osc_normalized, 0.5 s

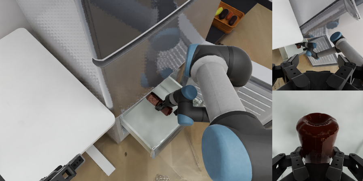R 481 -442 -517, 40 18 -90, 1 98 20, 56. L 356 98 219, 18 -84 -51, -36 -54 76, 85. Camera 187 59 757, 33 -33 -89, -71 -71 0

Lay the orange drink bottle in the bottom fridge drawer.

[0.031, 0.021, -0.171, -0.073, -0.018, -0.018, 0.62, 0.000, 0.000, 0.000, 0.000, 0.000, 0.000, -1.00]
